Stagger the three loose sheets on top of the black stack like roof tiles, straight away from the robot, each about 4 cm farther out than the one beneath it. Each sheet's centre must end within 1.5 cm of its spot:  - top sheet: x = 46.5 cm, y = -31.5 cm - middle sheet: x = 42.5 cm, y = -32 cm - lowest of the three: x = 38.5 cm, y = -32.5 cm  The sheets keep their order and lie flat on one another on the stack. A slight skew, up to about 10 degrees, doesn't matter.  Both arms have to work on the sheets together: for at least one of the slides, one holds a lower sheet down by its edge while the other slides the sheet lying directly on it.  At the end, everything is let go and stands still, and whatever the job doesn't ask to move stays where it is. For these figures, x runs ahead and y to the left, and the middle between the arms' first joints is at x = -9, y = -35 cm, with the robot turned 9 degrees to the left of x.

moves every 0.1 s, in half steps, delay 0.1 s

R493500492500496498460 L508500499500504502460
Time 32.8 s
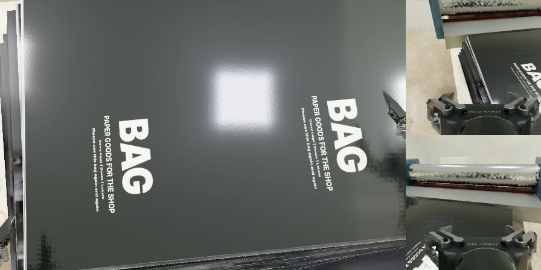C572 R578712340460530587591501541098e610678185 L417710288511559580599498487098e435658141

R485500485500492496460 L514502497500508504460
R466502464499484490460 L536504494501518508460e467460490
R451502447499476486460 L551506491501526510460e457448489
R432504428499466482460 L569512486501534514460
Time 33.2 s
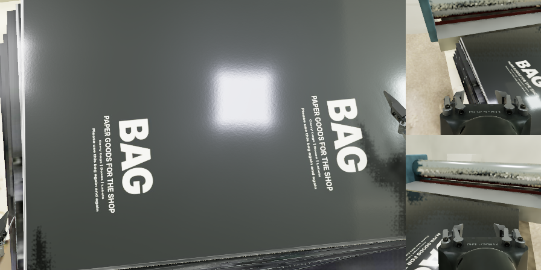C572 R571713332451534581585495553042e614673182 L425711287519559578596505474043e430653141

R423506417497462478460 L579512485503540516460
R419510411497460478466 L585514483503542516465
R415510411497460478479 L583516485501542518478
R418516409497460478493 L585518485501542518492
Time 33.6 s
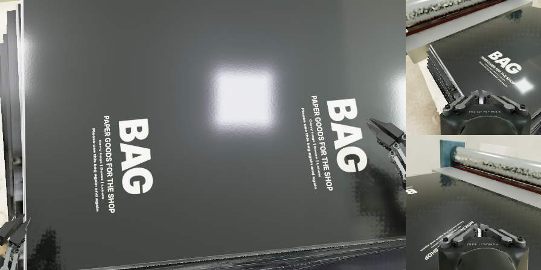C572 R555715314438544565565483574000e621664181 L440714284533562572583518447000e420647142

R414514408497460480500 L585516485503542516500
R416518409497460480500 L585518483503542516500
R416520409497458480500 L585520483503542518500
R416524409497458478500 L585518485503542516500
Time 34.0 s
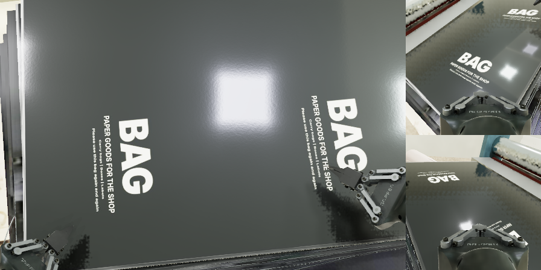C572 R541719299431554548542476588000e628657183 L455718281543565562564527428000e409645148

R416526409497460478500 L585518487503542516500
R421522419497464482500 L575520489503538516500
R428518427497466486500 L569518488503534512500
R443516444499474488500 L555514491501528510500
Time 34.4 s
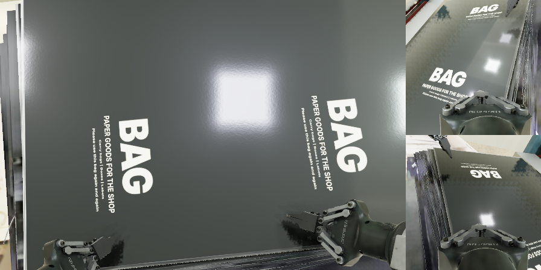C572 R526726281430567527512474596000e635657193 L471723278551570550536535414000e395647161

R455512455499478490500 L543512493501522508500
R468508468498486494500 L530506496502514506500
R479504483500492496500 L520504495500508504500
R491502491 L510500499
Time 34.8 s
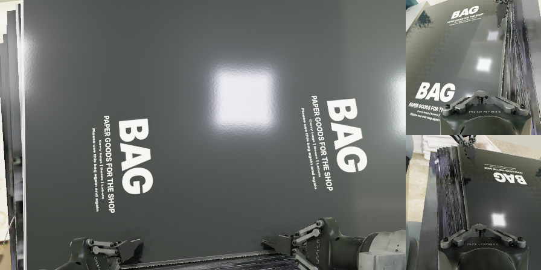C572 R521728276431570521503475597000e636659199 L476725278552572546527537411000e390648168

R496498498 L504500498
hold
hold
R498508500
R498516498
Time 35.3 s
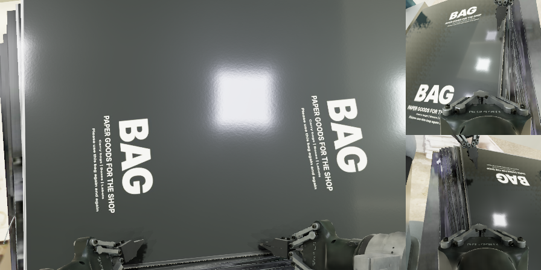C572 R520728275432570520502474597000e636660199 L476725278552572545527537411000e390649169

R498520498
R498512498
R500510500
R504512500
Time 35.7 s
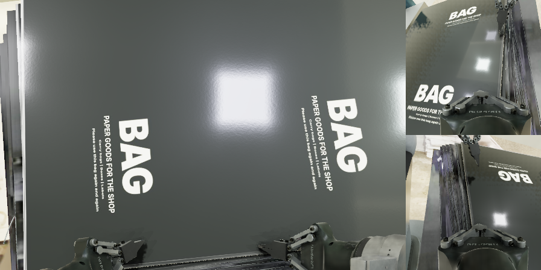C572 R520731275431570520502475597000e636660199 L476725277552572545526537411000e390649169

R506514498
R506516496
R506514496
R506512496
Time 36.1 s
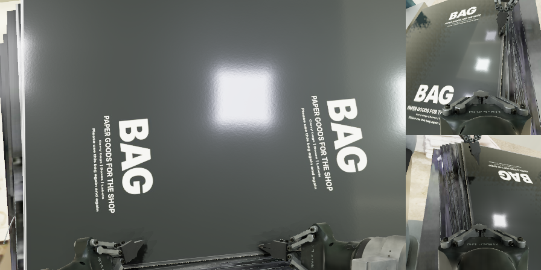C572 R520732275431569521502474596000e636660199 L476725277552572545526537411000e390649169

R506510496
R506510496
R506510496
R506510496
R506510496
R506510496
R506510496
R506510496
R506510498
R506510498
R506510496
R506510496
R502498492
R501486486
R500490476
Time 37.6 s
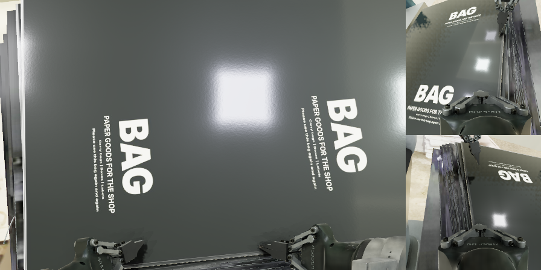C572 R521731274432570520503475597000e636659198 L476725277552572545526537411000e390649169

R500496474
R500500474
R499498482
R499502490
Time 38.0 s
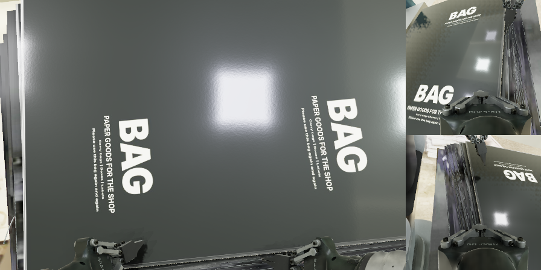C572 R521732269432570520503475597000e636656196 L476725277552572545526537411000e390649169

R498508496
R498510496
R496504502
R496500508
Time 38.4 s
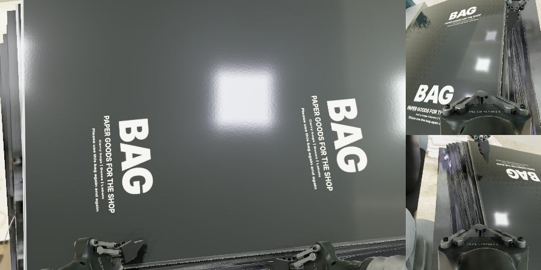C572 R521733268432570520502475597000e636656195 L476725277553572545526537411000e390649169

R497498512
R497498512
R498496508
R498496504
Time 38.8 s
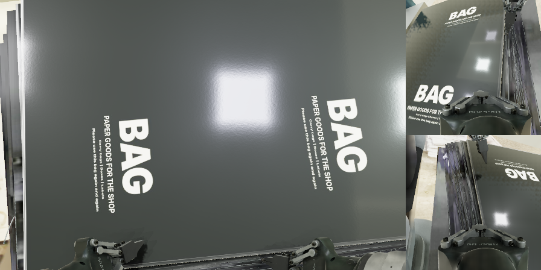C572 R521733270432570520502475597000e636657196 L476725277553572545526537411000e390649169

R496496502
R496498502
R496496502
R498496502
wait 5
R498498504
R498498504
hold
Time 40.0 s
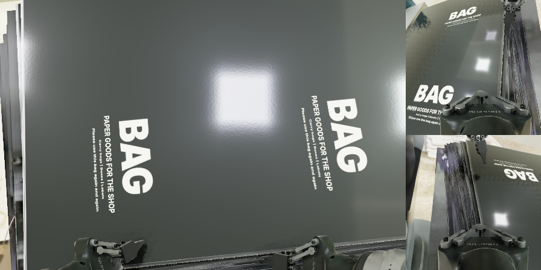C572 R521733271431570520502474597000e636658197 L476725277553572545526537411000e390649169

hold
hold
R500502506
R499502512
R499502516
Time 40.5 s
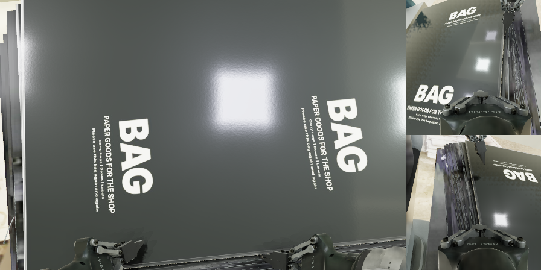C572 R520733272431570520502475597000e636659197 L476725277553572545526537411000e390649169

R499500514
R499500512
R501502512
R501502510
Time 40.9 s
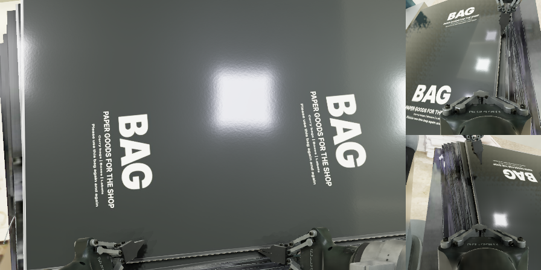C572 R520733274431570520502475597000e635660198 L476725277553572545526537411000e390649169

R502502506
hold
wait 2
R497500512 L500502502
R493500524 L500504502
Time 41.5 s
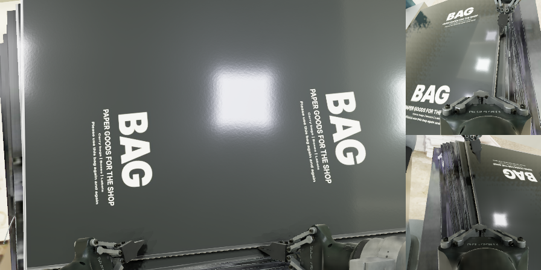C572 R520733276431570520502475597000e634663200 L477725277553572545526537411000e390649169

R490500531 L498508502
R490500527 L496510502
R495500520 L496510504
R498494506 L498510504
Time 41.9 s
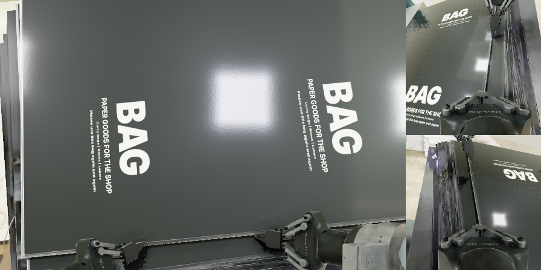C572 R518733280431570520502475597000e633666202 L477726277553572545526537411000e390649169

R500490498 L498510504
R500488496 L498508504
R502496492 L496508504
R503502488 L496510504
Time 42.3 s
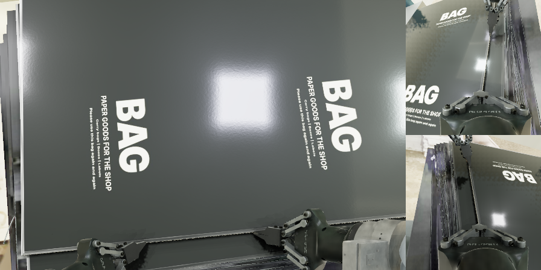C572 R518732280431570520503474597000e633666203 L477727277553572545526537411000e390650169

R501504488 L496510504
R500502496 L498506504
R500500502 L498504504
R498500502 L498504504
